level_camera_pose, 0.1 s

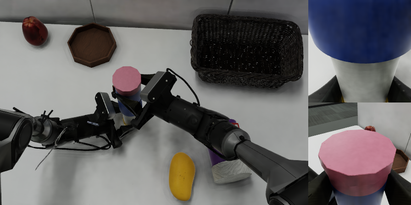R -56 749 375, -80 25 54, 56 0 83, 58. L -58 926 377, 85 39 35, 38 0 -93, 48. Camera 951, 0 91 41, 100 0 0
R486687344420525554556500583058 L486731344585539535538500407048

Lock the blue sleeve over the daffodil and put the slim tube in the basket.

R486688344420526554556500583047 L486731344585539535538501407037
